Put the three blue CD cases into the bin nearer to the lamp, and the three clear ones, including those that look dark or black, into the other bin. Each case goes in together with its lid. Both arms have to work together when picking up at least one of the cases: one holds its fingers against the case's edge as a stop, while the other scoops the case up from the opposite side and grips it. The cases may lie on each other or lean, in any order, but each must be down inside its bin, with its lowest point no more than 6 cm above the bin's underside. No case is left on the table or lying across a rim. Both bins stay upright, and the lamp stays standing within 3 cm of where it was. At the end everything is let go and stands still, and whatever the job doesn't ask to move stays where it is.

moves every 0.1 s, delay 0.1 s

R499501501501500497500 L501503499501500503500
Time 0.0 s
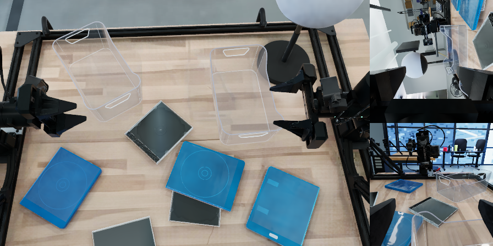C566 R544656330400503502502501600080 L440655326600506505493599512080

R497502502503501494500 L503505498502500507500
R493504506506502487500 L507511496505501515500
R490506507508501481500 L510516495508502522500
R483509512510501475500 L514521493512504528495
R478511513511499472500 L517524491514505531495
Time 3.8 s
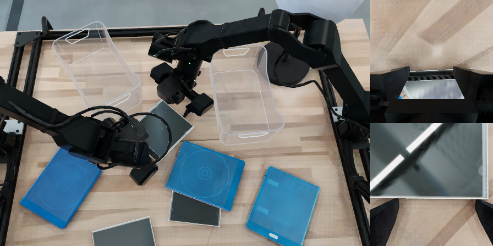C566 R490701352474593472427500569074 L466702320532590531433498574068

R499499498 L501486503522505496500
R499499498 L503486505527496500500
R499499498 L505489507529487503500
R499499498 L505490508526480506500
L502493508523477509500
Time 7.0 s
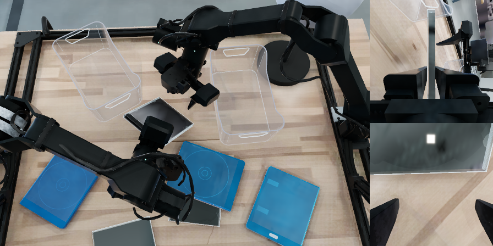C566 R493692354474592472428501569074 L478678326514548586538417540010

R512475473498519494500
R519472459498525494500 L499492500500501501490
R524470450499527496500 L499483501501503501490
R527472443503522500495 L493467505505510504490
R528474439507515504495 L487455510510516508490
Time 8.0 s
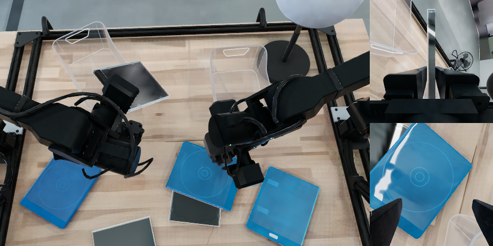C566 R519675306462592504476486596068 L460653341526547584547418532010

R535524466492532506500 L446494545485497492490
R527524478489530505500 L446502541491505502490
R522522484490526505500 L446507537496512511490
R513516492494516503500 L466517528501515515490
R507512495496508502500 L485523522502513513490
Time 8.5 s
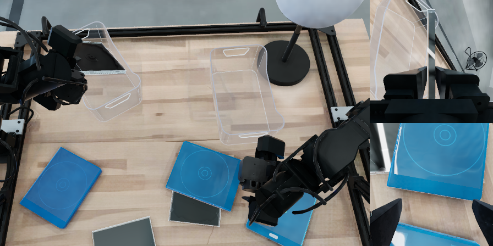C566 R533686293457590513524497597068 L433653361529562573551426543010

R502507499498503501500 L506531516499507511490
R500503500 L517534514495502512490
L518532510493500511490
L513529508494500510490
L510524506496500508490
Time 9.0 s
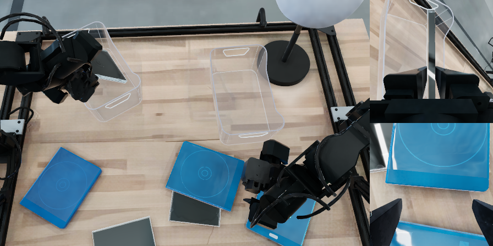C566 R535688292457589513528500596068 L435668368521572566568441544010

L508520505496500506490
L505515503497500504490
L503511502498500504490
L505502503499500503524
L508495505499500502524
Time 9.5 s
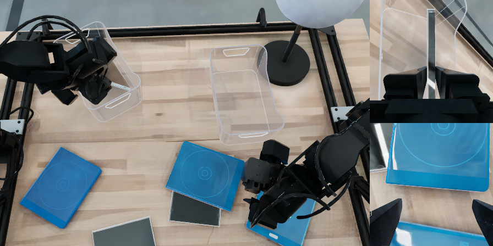C566 R535688292457589513528500596068 L438676370514578561573450547012

L499496503496500506535
L490499500493500511519
L481504497491500515514
L475508495490500517505
L477509494492501515500
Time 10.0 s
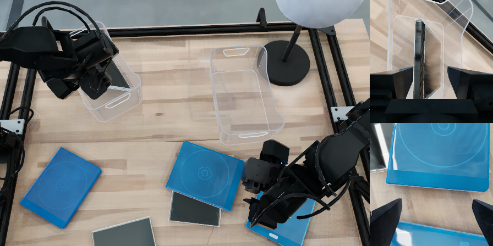C566 R534688292457589513528500596068 L434676370501585553579467551052

L480509495493501512500
L490506497496500507500
L497502499
hold
hold
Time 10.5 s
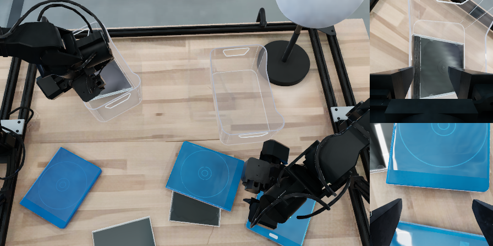C566 R534688292457589513528500596068 L428678368490589545583482553053

hold
L502493498500500499500
L503486495499500498500
L517476482495500491500
L530471472491500484500
L545475459485497478506
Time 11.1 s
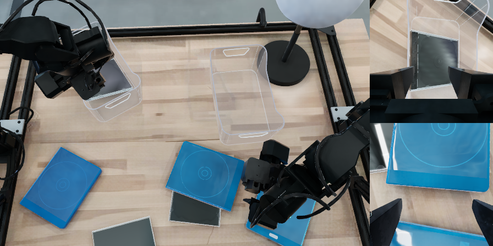C566 R534688292457589513528500596068 L433671364497591542581478554053

L552482453481495476506
L555497448478491478508
L555508446476488482505
L553522448476486487507
L551529449475486489505
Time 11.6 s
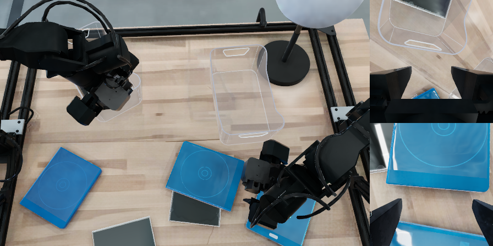C566 R534688292457589513528500596068 L460669341527595514561471574063

L549535450476487492505
L548536451477487493500
L541532458481489495500
L534529465484491496500
L520522478490495498500
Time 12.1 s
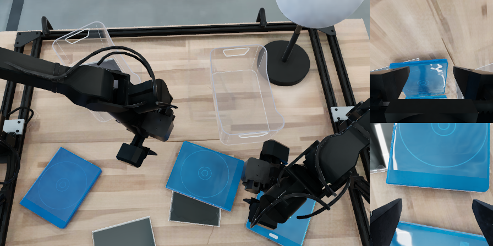C566 R534688292457589513528500596068 L483686319541591488538495592068

L511516488494497499500
L503508495
L500503499
hold
hold
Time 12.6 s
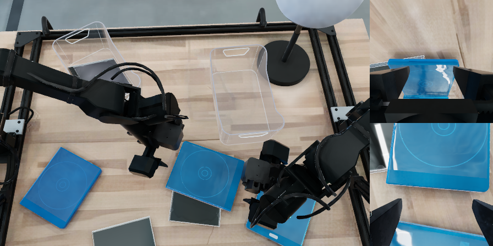C566 R534688292457589513528500596068 L488692315543589484534501594068

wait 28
R500509499 L501509498500500499500
R499519500 L502518497
R499522500 L501522498
R499521500 L501520499
R500515500 L500516500
R500510500 L500510500
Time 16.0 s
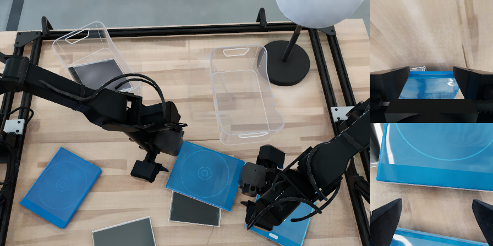C566 R534697292457589513528500596068 L488700314544588483535500594068

R496504502 L504504498
R491501504 L507502497
R488500505 L507499498
R488500504 L504499499
R494496502502498501500
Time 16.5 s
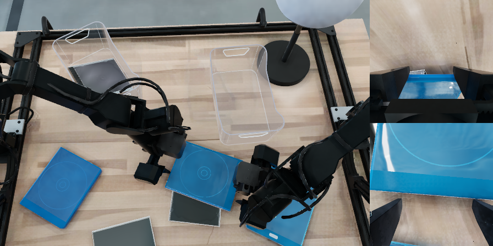C566 R531699293457590513528500596068 L489702313543589484535500594068

R497492501504495503500 L502499499
R497486502512494508500 L502499499
R497482502519495512500 L502499499
R494482504525504511500 L502499499
R491484507527514509500 L502499499
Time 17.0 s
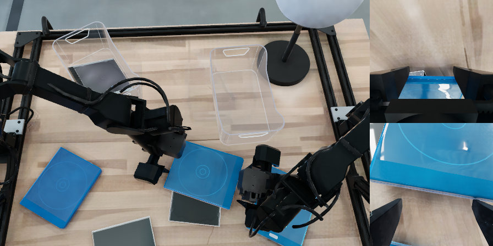C566 R531695294448582525521483596068 L489702314543589484534500594069

R491487507526521505500 L502499499
R494490507525523501500 L502499499
R503494503519517497500 L502499499
R512496499515511495500 L502499499
R506491499514497488500
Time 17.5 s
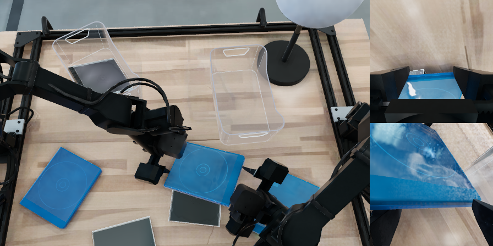C566 R528689296458559569548450572068 L490702313544589484535500594069

R496483500515486482500
R488484502513476481500
R485488501511470484500
R484491501510468486500
R484491500511468486500
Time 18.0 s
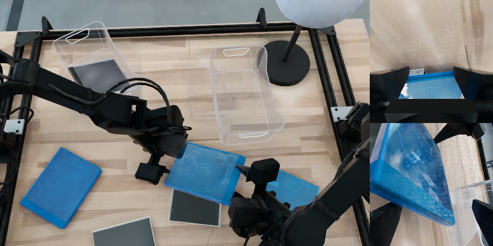C566 R525683296450555567507425566068 L490702313544588484535500594069

R484492498510468489492
R485492497510466491492
R487493497510466494486
R489494496509467495490
R492497496508469498478
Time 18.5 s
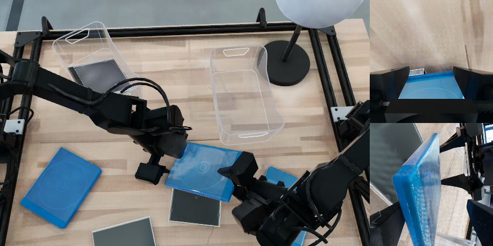C566 R518680295428556541460418542055 L490702313544588484535500594069

R494498496507469501483
R497499498502475503469
R499499499497481504477
R500499499496490502473
R500499500499496500484
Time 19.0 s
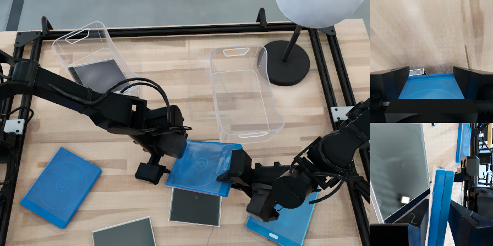C566 R516679294416553509449416519015 L490702313544589484535500594069

R500493500500500500487 L496496502
R501489500500500500487 L493492503
R500480500500500500487 L489483504
R500473500 L486477505
R500482500 L491484504
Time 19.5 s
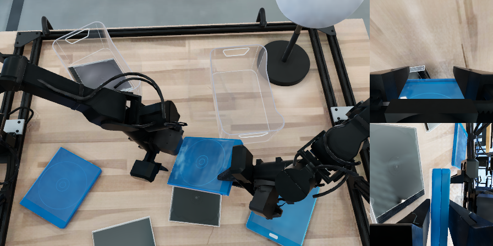C566 R516674294416554508448416519014 L487697314544588484534500594069

R500494500 L496495502
hold
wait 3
R501493500
R501487501501499499490
R505479504505496494490 L500496495501499500500
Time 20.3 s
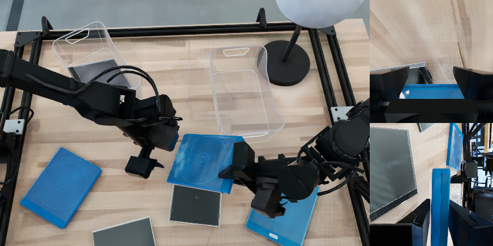C566 R516670294416554508448416519014 L485694315544588484534500594069

R510474508508494490490 L499493490501497501500
R514471519506500486490 L497492473500490502500
R517472531503507484490 L496493460499484503500
R514474540495522488490 L495495454499482502500
R510476544489533494490 L496496458499482500500
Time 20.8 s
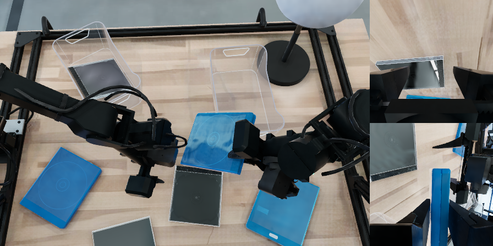C566 R521656304429569515432428514014 L485691303543590491520501598069

R507478544486540500490 L497501471500487499500
R507479543486541503490 L498504483500493499500
R508482540487541505490 L499505495
R509483539487541507490 L500502498
R510484538488541509490
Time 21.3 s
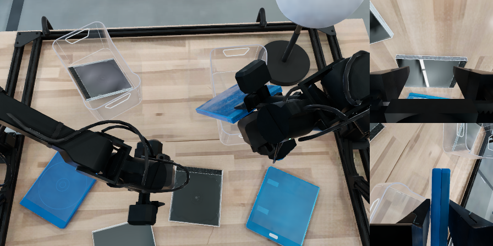C566 R525645324448574542464436568014 L484692292545589498505500600069

R510483538489541510490
R510483537492541511490
R510484537493541512490
R508492532496535512490
R506498528497529511490
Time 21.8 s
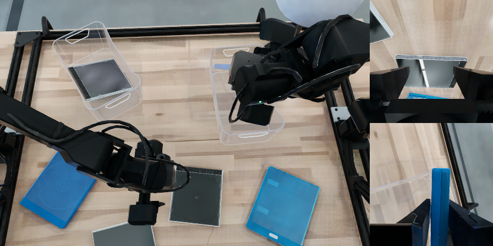C566 R529637343470574560531448580014 L484692292545589498505500600069

R503518518499516506490
R500533511500507503490
R499540506
R499537504
R499531504500496497490
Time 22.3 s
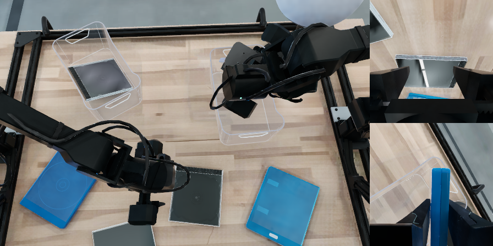C566 R530649350478573565551452572014 L484692292545589498505500600069

R498526504501492494490
R498520504501489492490
R498517504501487492490
R498514504501487492490
R498514503501487491490
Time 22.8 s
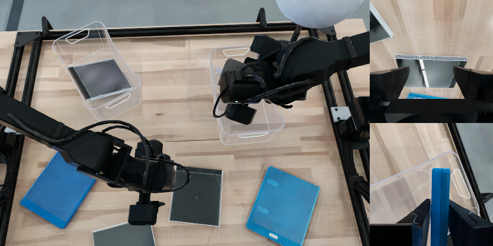C566 R529661352476575562533446578014 L484692292545589498505500600069

R498513503501489491490
R499513504501489492490
R499511504501489493490
R499511503501490493490
R499507502501492494490
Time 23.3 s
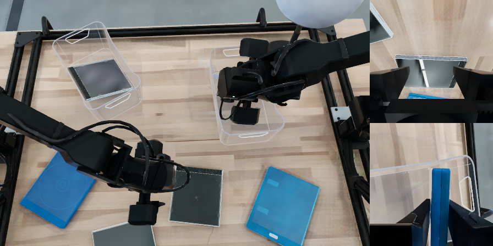C566 R528667354474577558509442581014 L484692292545589498505500600069

R500506502500494495490
R500505502500495496490
R501506501500495497490
R501506501501495497490
R500505501501495496490
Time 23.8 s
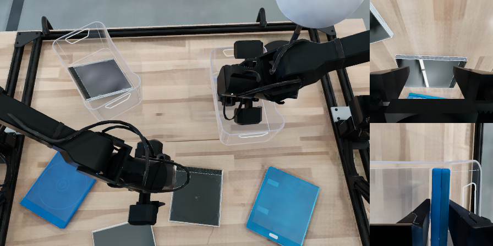C566 R528670355474579556497442581014 L484692292545589498505500600069

R500500504499497498521
R501497506496499499521
R506504495483500499533
R510512483471499498519
R515530470461499497514
